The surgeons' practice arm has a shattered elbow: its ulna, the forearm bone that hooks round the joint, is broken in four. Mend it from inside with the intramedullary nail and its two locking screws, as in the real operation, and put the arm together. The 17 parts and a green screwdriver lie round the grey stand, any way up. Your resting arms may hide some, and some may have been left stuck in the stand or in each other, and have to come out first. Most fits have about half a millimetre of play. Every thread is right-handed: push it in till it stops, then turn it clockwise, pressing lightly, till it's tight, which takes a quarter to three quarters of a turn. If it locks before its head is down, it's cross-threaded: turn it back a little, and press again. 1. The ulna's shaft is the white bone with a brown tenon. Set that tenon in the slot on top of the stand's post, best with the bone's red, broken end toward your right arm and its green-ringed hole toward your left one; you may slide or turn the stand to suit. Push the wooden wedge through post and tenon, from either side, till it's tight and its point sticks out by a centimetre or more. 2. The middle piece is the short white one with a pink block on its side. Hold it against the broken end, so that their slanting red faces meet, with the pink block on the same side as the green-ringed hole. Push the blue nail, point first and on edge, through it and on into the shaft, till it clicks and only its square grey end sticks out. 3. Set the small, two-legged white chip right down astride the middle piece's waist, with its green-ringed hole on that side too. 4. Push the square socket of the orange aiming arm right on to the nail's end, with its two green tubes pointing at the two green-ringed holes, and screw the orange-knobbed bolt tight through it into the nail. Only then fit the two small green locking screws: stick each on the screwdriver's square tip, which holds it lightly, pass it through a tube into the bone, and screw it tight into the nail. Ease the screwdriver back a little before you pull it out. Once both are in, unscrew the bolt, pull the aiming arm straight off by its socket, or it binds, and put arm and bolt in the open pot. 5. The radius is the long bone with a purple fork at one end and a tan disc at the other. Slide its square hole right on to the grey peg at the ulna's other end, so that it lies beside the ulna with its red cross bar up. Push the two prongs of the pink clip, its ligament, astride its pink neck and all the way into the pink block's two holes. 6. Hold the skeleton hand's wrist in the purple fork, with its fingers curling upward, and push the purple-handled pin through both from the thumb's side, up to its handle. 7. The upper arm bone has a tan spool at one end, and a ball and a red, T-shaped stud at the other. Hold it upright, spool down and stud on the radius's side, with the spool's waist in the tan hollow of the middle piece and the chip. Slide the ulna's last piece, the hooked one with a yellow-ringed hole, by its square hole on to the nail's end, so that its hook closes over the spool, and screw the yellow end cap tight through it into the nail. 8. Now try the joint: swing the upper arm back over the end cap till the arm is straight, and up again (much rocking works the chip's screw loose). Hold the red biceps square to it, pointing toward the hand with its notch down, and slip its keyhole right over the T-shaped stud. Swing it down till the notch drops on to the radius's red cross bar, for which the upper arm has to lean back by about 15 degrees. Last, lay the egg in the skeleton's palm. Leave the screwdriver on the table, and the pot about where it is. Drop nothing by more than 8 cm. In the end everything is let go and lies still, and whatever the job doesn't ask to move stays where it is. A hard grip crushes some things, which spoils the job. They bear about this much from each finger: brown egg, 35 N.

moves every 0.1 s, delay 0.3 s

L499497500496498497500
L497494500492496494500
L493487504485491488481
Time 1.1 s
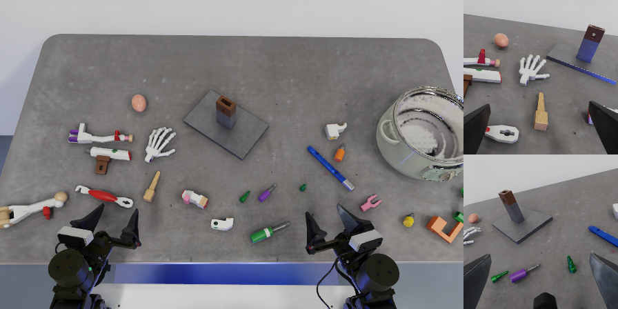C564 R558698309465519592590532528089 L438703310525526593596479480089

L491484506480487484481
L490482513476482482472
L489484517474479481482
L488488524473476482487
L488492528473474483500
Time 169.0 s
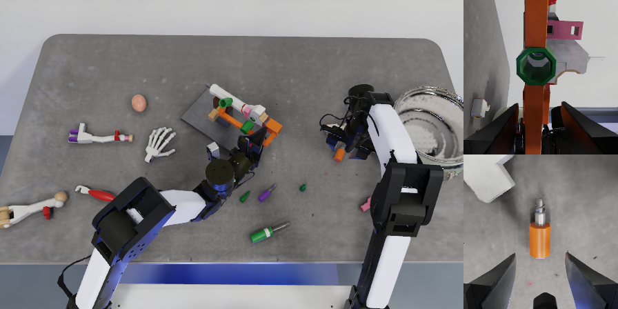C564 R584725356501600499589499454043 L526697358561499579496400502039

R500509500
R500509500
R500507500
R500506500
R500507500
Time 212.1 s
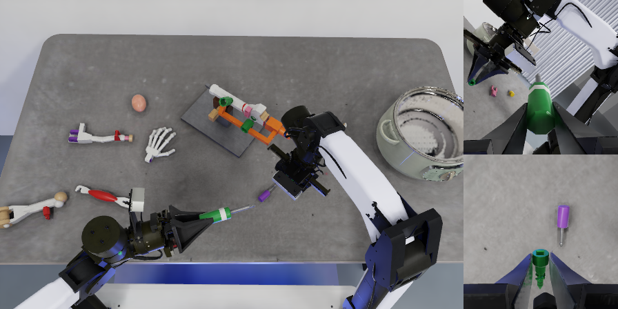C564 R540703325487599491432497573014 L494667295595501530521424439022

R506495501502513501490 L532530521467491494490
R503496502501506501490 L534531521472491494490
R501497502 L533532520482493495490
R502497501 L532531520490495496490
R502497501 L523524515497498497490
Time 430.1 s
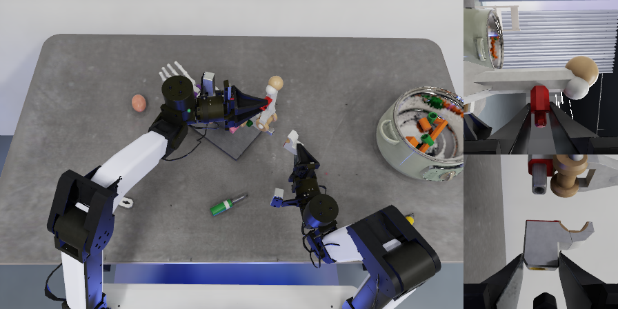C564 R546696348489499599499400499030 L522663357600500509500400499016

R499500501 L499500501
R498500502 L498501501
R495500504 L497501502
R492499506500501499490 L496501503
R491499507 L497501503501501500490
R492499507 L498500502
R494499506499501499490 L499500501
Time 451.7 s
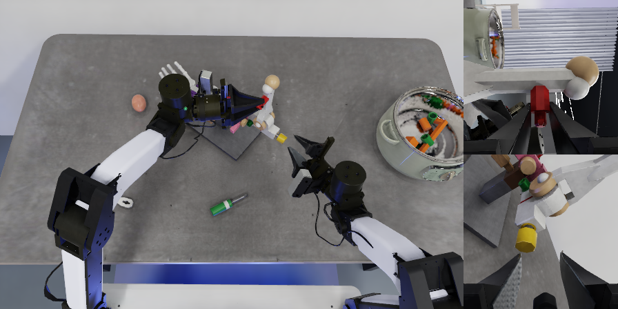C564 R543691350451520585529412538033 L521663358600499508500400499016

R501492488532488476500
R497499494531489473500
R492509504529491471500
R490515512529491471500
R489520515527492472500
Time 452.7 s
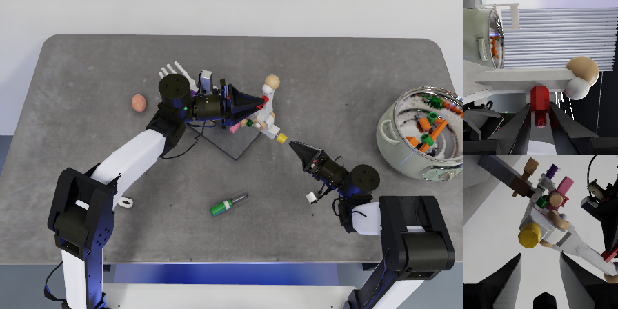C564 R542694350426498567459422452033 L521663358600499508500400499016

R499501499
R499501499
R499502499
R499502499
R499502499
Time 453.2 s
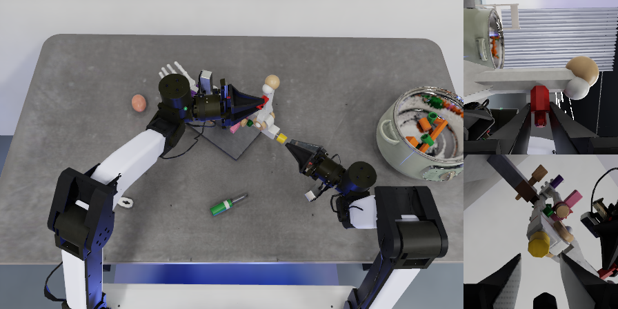C564 R540696351424498565454432443033 L521663358600499508500400499016

R499502499
R499502499
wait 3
R497501503500499501500
R494501506500498502500
R495499505
R495497505
R494497505501499502500
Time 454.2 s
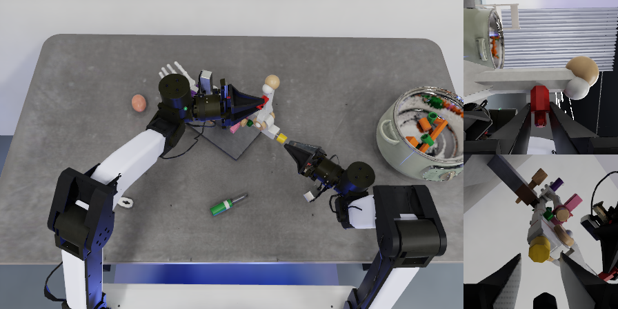C564 R539697351423499564454431444033 L521663358600499508500400499016

R494498506
R495498506
R495497506
R495497505
R497499504500500501467
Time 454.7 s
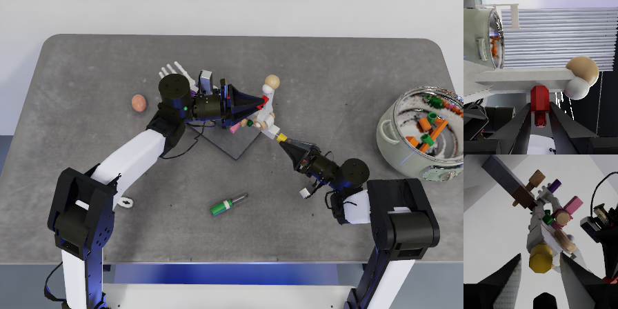C564 R537698353422497562457431442033 L521663358600499508500400499016

R499499503500500501467
R500499502500500501480
R500498501500500501481
R500498501500500501481
R500498501
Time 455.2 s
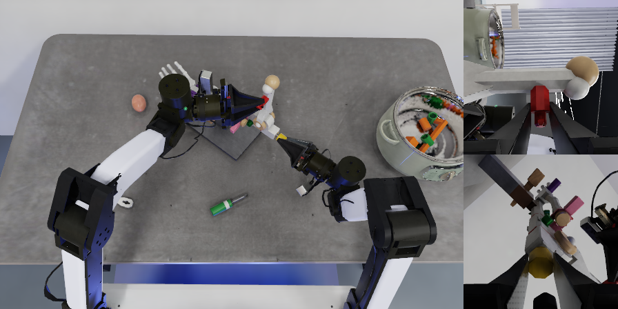C564 R535697354422496562457431442020 L521663358600499508500400499016

hold
hold
hold
hold
hold
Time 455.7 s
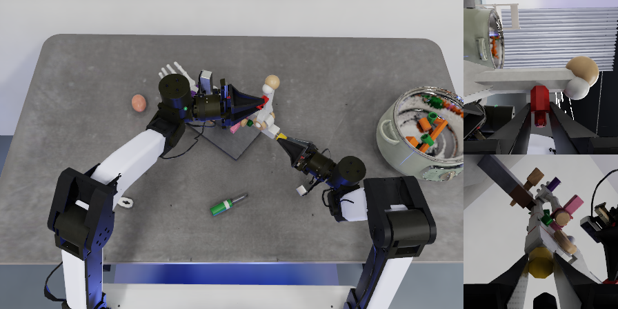C564 R535697354422496562458430442020 L521663358600499508500400499016

R499499500486500511490
R499500500472499523490
R498500501463499530490
R498499501461500532490
R499500501460500532490
R499500502459500533490
R499500502459500533490
R499501502459501532490
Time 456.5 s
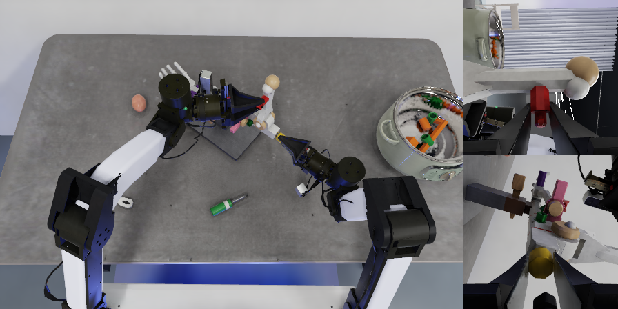C564 R535696355422495563489403479020 L521663358600499508499400499016

R499501502473501521490
R499502502487502510490
R499502501496502503490
R499501502
R499501502
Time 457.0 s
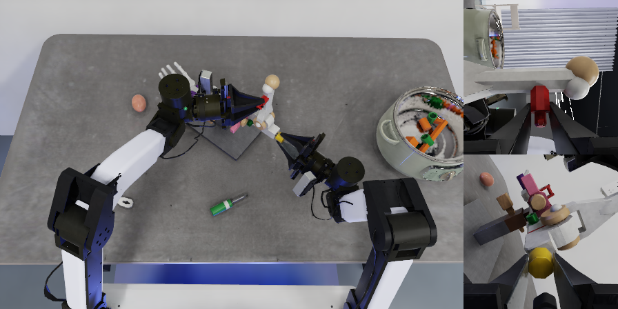C564 R535696355424496565530409529020 L521663358600499508499400499016

R499502501
R499502501
R499502502
R499502502
R499501501
R499501501
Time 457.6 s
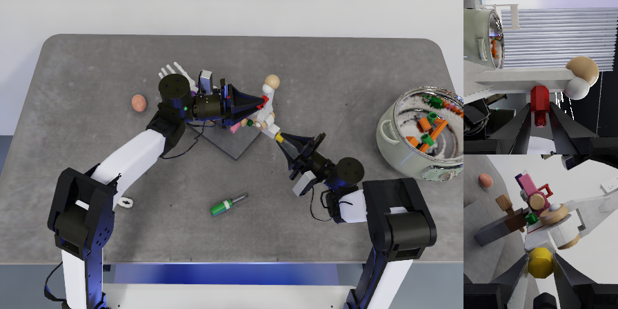C564 R535696355424495565532410530020 L521663358600499508499400499016

R499502502
R499502502
R499501501482500514490
R498499501466499528490
R498500501455499536490
R498500501452499538490
R498501501452499539490
R498501501452499539490
R498501501451499539490
R498501501451499539490
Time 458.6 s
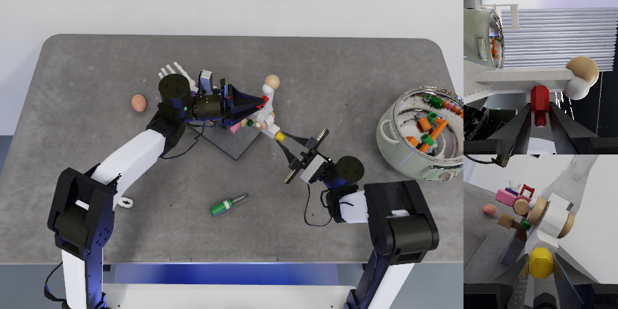C564 R535695356426498567562459567020 L521663358600499508499400499016

R498501501452499539490
R498501500452498539490
R498501500469498525490
R498501499485498511490
R498501499496499502490
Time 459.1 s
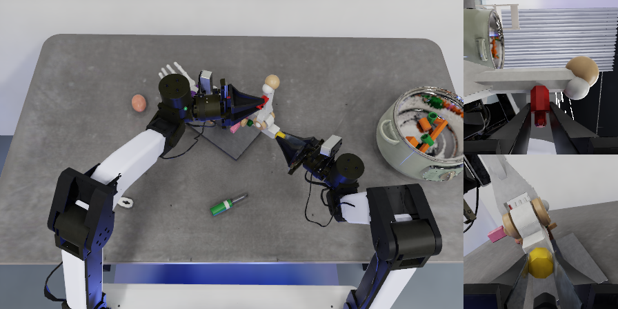C564 R535696357426502567559551563020 L521663358600499508500400499016

R497501499
R497501499
R498501499
R498501499
R498501499
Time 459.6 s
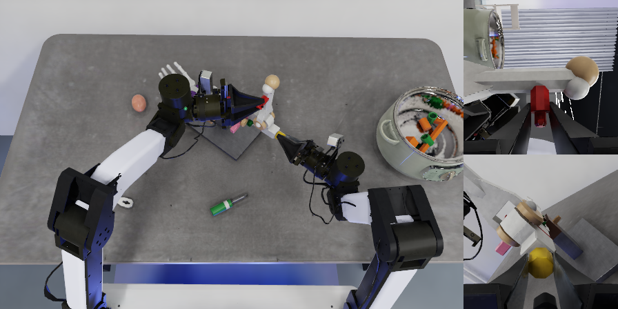C564 R535696357426503567548572551020 L521663358600499508500400499016

R498501499
R498501499
R498501499
R498501499
R498501499
R498500500482499514490
R498500501464499529490
R498500500471499524490
R499500500486499512490
R499500500496499503490
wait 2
R498500500482499515490
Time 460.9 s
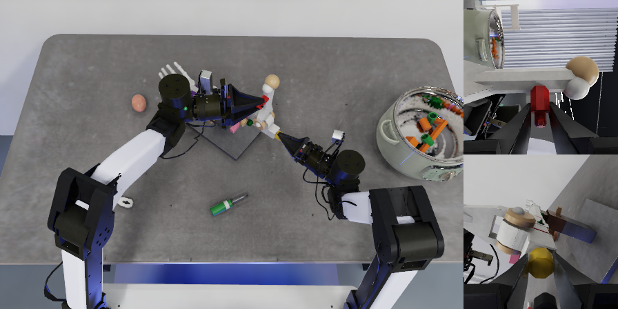C564 R535697357425504566527593525020 L521663358600499509500400499016

R498500500465499529490
R498500500471499524490
R499500500486499511490
R499500500496499503490
hold
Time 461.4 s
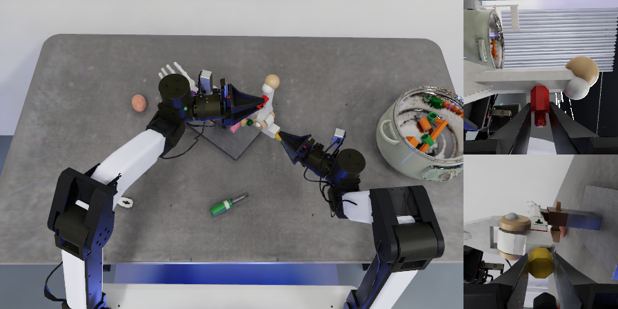C564 R535697357424504565508600503020 L521663358600499509499400499016

hold
R499500500487500510490
R499500500475499520490
R499500500480499517490
R499501500489500509490
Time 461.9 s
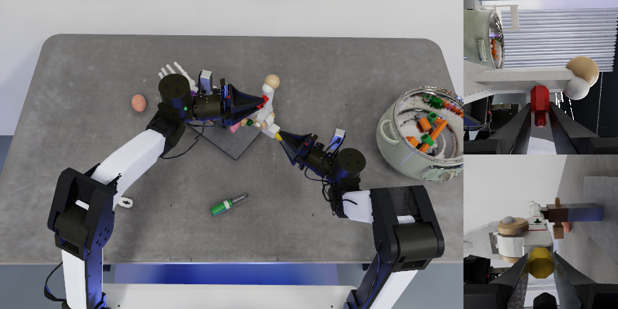C564 R535697357423505564501600494020 L521663358600499509499400499016

R500500500496500503490
hold
hold
R499500500487500511490
R499500500475499520490
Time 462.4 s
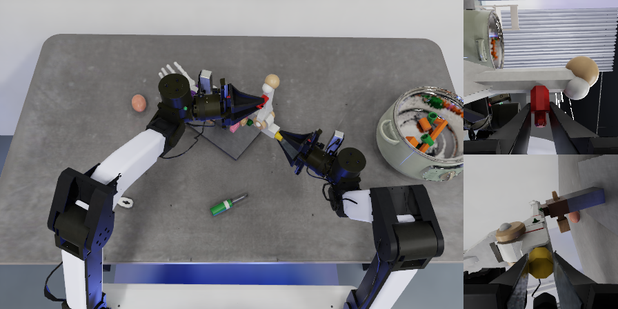C564 R535697357422504563486596476020 L520663358600499509499400499016

R500500500480499517490
R500500500489500509490
R500500500495500504490
R500500500496500502490
R500500500497500502490
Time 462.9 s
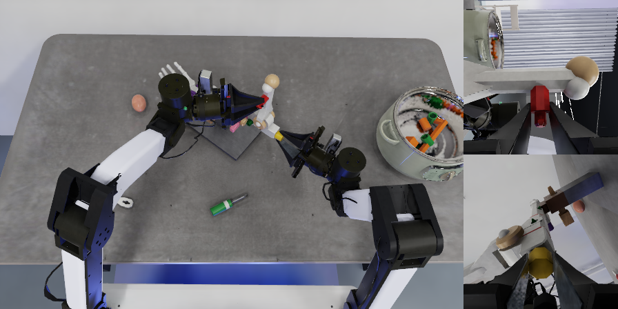C564 R534697356421504562472587460021 L520663358600499509499400499016

R500500500501500500490
R500500500505500497490
R500499500505500496490
R500499500504500497490
R500499500504500497490
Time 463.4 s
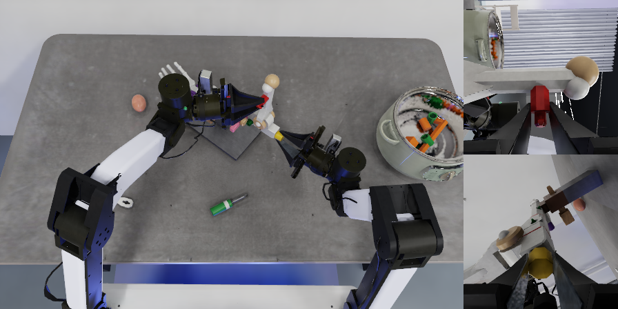C564 R534697356421503562471586458021 L520663358600499509499400499016

R500499500504500498490
R500499500503500498490
R500499500503500498514
R500499499503500498514
R500499499503500498512
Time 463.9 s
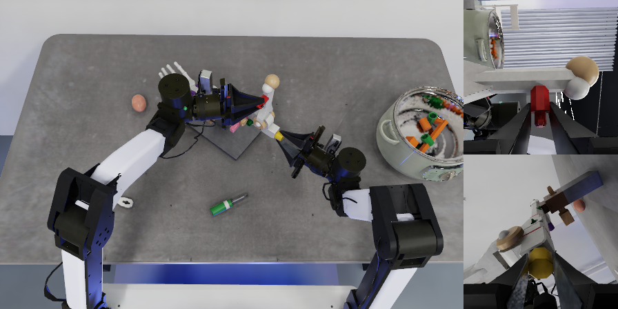C564 R534697357421504562472587459021 L520663358600499508499400498016

R502498500
R501498500
R501498500
hold
R505501497
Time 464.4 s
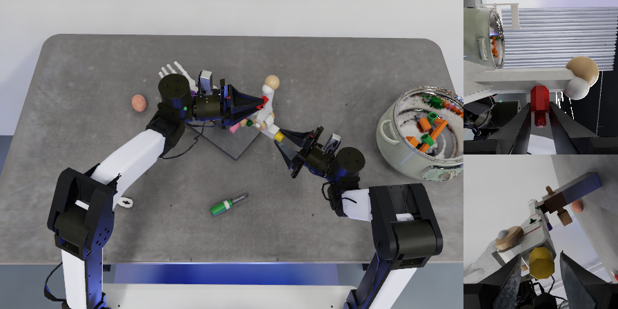C564 R534697356421504561474588461033 L520663358600500508500400499016

R508501495
R514501491501500498500
R518501488502500496500
R520503490508500489514
R519506494512500482514
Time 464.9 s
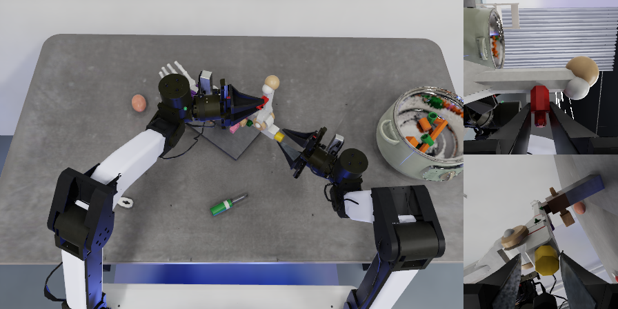C564 R536696356422503563474589463033 L520663358600500508500400499016

R518509498517499474525
R517510500520498468518
R517509499522496466510
R517508498523494465500
R517507494523492465500
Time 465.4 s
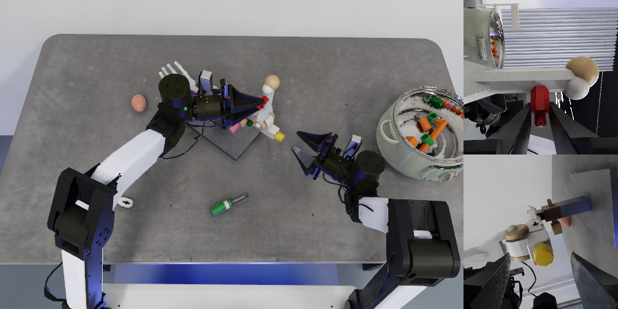C564 R545697353425511565497598479058 L520663358600500508500400499016

R516506492522491465500
R515504489522489465500
R515504487522487465500
R515503484522485466500
R514502481521484467500
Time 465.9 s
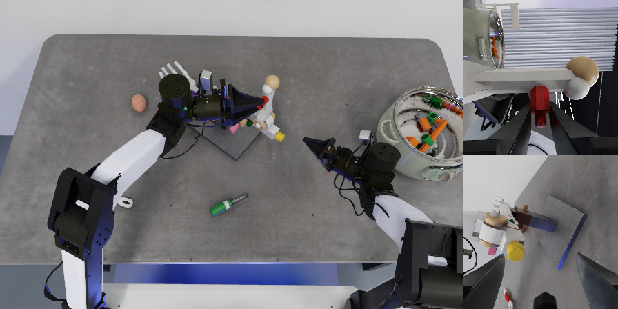C564 R554698351429528565549586515063 L521663358600499508500400499016

R512499477521481468500
R511498475521480469500
R509497474520479472500
R506496474519479475500
R504496478514483481500 L502500499502500502490
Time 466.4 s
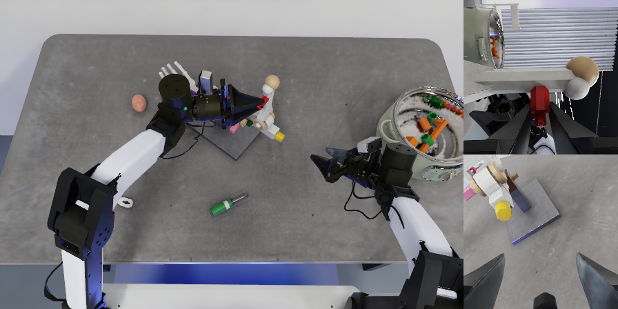C564 R560697344434543561575540553063 L521663358600499508500400499016

R501496483510487487500 L504500497504499504490
R500497490505492494500 L509502494508499509490
R499498496502496499500 L512502491511499513490
R499498498 L514504488514499516490
R498497499 L514506487515499518490
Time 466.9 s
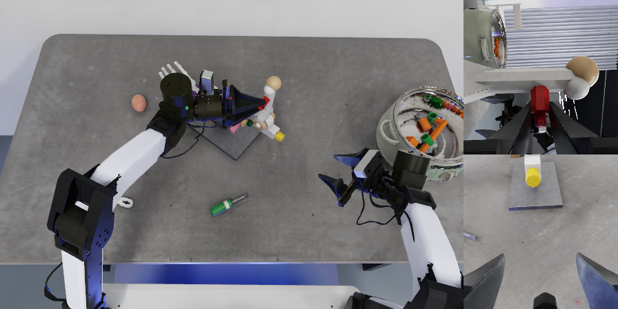C564 R563696335435552556566501576063 L522664357600502508503400496016

R498497499 L514508487516500518490
R498498499 L513510486516500518490
R499498499 L512511487516500518490
L512512488516500518490
L511513488515500518490
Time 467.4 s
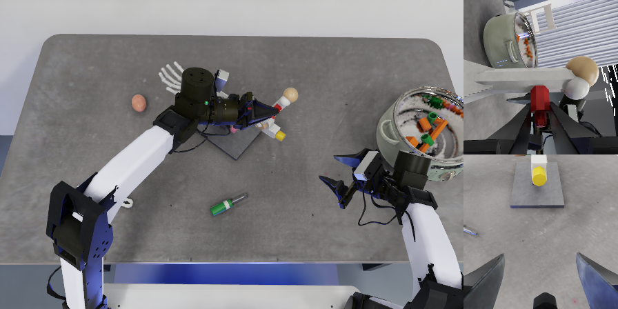C564 R563695334434551555564499577063 L528665352596525513527407477016

L510514489515500518490
L509516490515500519490
L509517491515500519490
L508518492515500518490
L507518493515500518490
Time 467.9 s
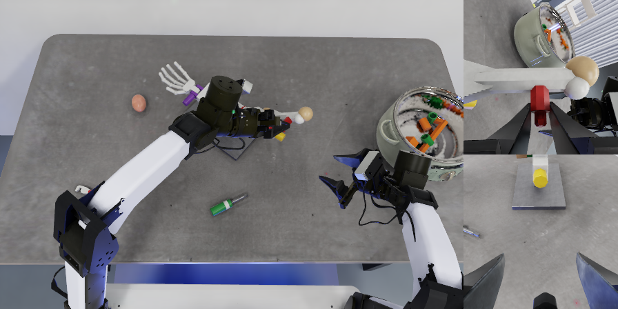C564 R563695334433551554563500577063 L534670347586547522551426457016

L506519494515500518490
L505520495514499518490
L504520497514499518490
L503520498514499518490
L501520498515500518490
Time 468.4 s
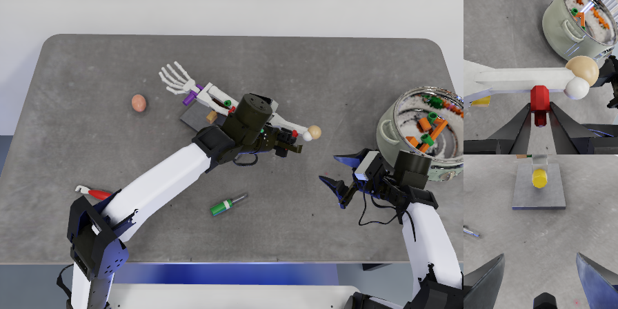C564 R563695334433551554563500577063 L538678343570562535569455442016

L500521499515500518490
L499520500514499518490
L499519501514499517490
L498514501510499513490
L499510501507500509490
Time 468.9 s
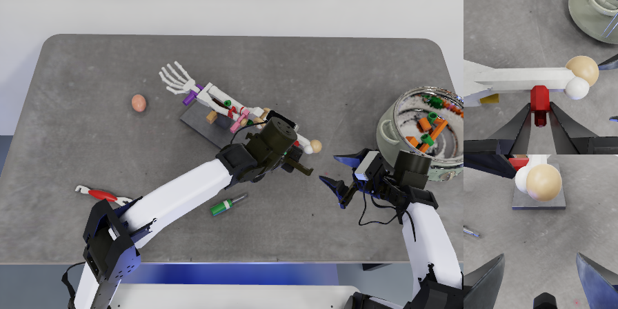C564 R563695334433551554563500577063 L540687342552569550576490436016

L499505501504500505490
L499502501502500502490
hold
hold
hold
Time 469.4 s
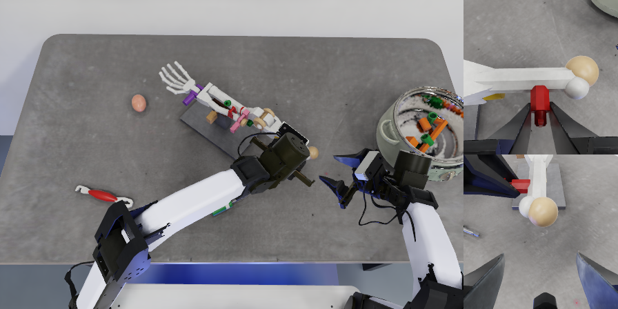C564 R563695334433551554563500577063 L540692342541570559576509436016

L500500500501499500514
L500500500501499500514
L499500500500500500512
L497503500
L497503499
L498503499
L499502499
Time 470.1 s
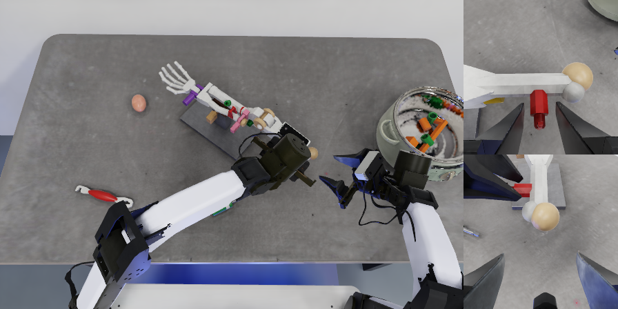C564 R563695334433551554563500577063 L541692342541569560576510436029

R490489508501500499500 L498498497
R480478515503500498500 L496495495
R485483513503501498500 L489491492499497500500
R496494507 L483489489497495499500
R501502502 L469495492493486497516
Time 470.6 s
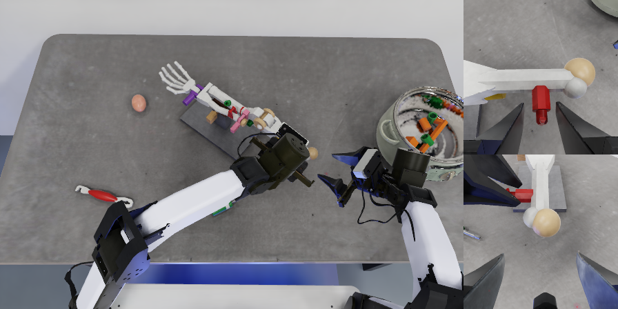C564 R560692336433551554563499578063 L540692342541570559576510436029

L457501496490479495516
L446509499487472493513
L440511500486468492505
L439512497486466492500
L438512494487465492500
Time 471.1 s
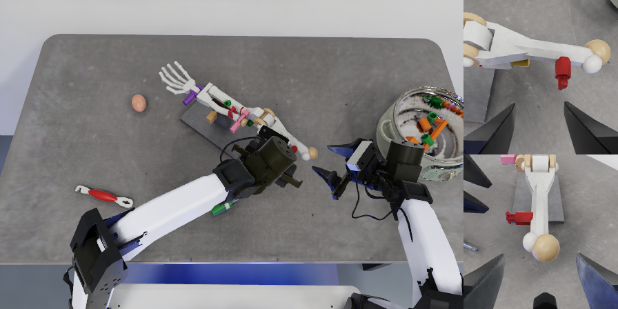C564 R558689338434550556563497578063 L527689338533574559586501450045

L439513490488465492500
L439513489490464492500
L440513487491463493500
L440513485492463494500
L440515486493464496500
